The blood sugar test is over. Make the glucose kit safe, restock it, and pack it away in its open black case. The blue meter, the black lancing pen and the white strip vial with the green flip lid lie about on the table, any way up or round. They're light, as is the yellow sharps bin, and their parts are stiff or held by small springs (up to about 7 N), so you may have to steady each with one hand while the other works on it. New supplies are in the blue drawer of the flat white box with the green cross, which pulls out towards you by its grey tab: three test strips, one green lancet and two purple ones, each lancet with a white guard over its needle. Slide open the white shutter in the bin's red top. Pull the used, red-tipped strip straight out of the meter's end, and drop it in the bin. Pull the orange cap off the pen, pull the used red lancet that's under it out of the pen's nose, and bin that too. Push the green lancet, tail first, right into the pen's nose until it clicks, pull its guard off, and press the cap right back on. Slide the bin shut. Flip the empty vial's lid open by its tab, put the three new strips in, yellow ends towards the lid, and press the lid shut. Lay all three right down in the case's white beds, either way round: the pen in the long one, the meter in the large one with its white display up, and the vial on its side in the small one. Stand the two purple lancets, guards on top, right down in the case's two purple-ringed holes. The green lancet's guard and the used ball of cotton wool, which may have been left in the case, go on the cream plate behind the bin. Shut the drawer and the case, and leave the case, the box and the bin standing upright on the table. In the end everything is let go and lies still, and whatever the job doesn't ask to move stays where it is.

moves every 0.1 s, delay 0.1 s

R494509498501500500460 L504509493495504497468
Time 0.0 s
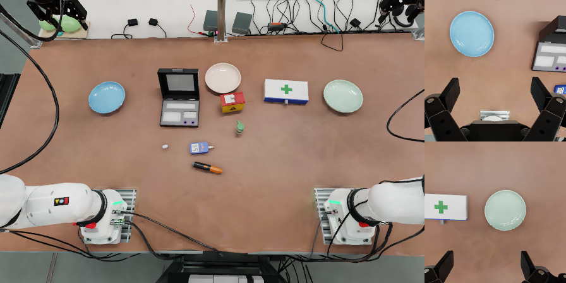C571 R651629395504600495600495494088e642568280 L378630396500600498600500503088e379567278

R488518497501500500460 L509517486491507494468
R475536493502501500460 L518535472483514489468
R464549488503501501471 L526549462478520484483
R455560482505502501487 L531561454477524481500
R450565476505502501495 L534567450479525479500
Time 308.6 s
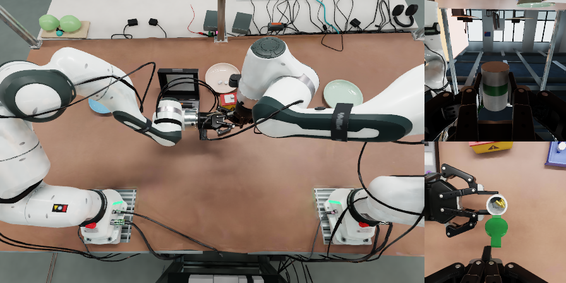C571 R525672323496600495600504499000e625566267 L528691337600502500500502600033e397593313

R511500535504502497500 L500499497
R511506536503502497500 L501499494
R511512536501502497500 L501499493
R511520532501502497500 L502497494
R510527526500502497500 L502495495
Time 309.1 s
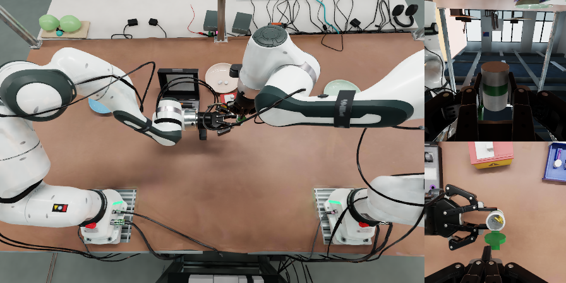C571 R526671333495600498600505499000e627567273 L528693337600503500500503600033e397594313

R509532516500502497500 L501494497
R507535509500502497500 L499493500
R505533501500502497500 L497494505
R503529498501501497500 L495498507
R503524499502501497500 L494501505
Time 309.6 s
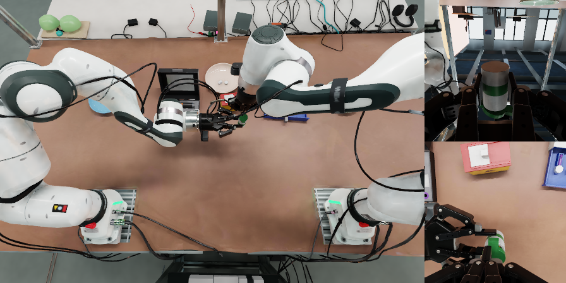C571 R527679337496600495600504499000e628570283 L530690335600501499501502600033e398594313

R504521500503501497500 L495503503
R505517500503502497500 L497502502
R506516499502502497500
R507515498502502497500
R508514498502502497500
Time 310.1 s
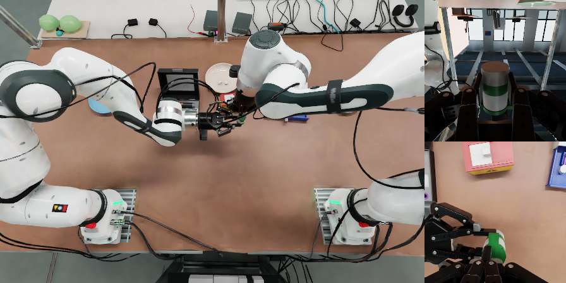C571 R526681337495600496600505499000e628571285 L528692336600502499501502600033e397593312

R508507493502502497500
R508501489502501497500
R508492484502501497500
R509485479502501497500
R510478477502502497500
R513473478503502496500 L500502498
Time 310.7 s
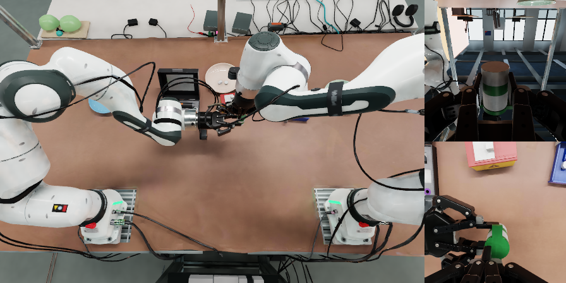C571 R524678332494600494600506498000e628570281 L528690337600502499501500600033e397593312

R515474484504501496500 L500505497
R516477489505500496500 L500507496
R516485495505500496500 L500507496
R515492499504501496500 L500506497
R513496501503501496500 L501505499
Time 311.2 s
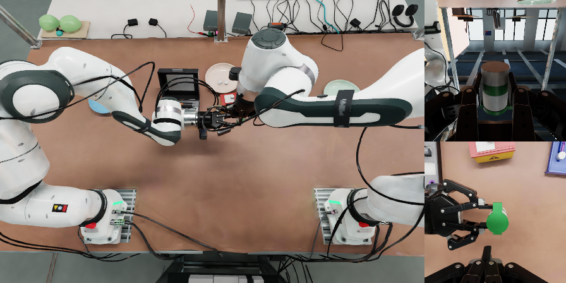C571 R525672328495600496600505498000e627567272 L528690336600502499501500600033e397592312

R511498500502500497500 L501504501
R510498501 L502503501
R509497501 L502502502
R508497501 L502502502
R506497500 L502501503
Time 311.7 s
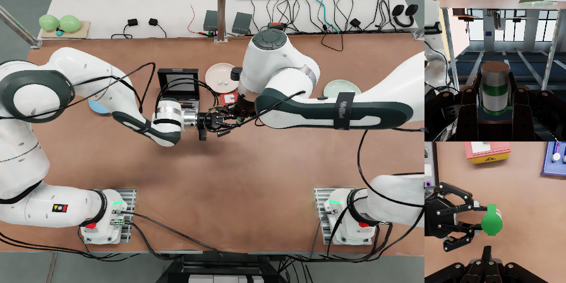C571 R527671328497600496600503498000e626566269 L528691335600502498501502600033e397593312

R504497500 L502500503
R502498500 L502499503
L502499503
L501500502
hold
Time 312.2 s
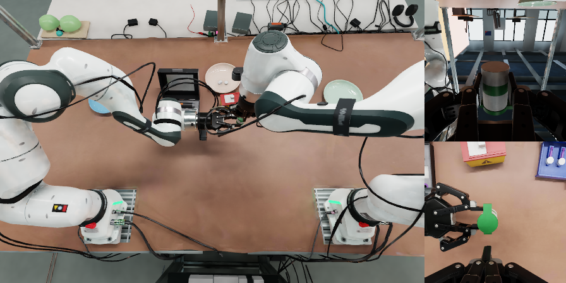C571 R528671328499600499600501498000e625566266 L528691336600502499501502600033e397593312

R498501500
R498501500
R497501499
R497501499
R497501499
R497501499
R497501499
R497501499
R497500499
